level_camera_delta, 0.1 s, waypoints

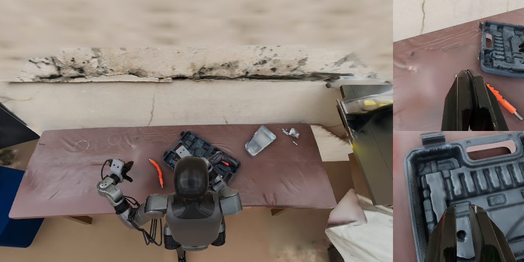R -59 1067 465, -44 75 49, 74 -1 67, 11. L -294 952 393, 44 38 82, 88 -2 -47, 0. Camera 1139, 2 86 52, 100 -2 0

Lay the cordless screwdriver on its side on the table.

R563480504499454472571 L500501499500499501500
